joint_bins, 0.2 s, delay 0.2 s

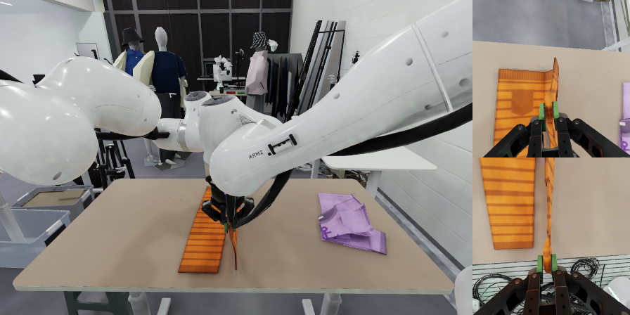R joints 78 -6 -24 -127 -13 124 60, 336 -6 147, 14 -4 -99, 4 -100 5, 12. L joints -55 26 28 -98 -18 149 -24, 673 17 160, 44 -24 -87, 1 -96 27, 12. Camera -158 -32 563, 92 2 -40, 1 -100 -1

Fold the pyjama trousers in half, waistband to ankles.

128 146 131 142 136 130 128 1 150 124 110 113 98 142 162 0
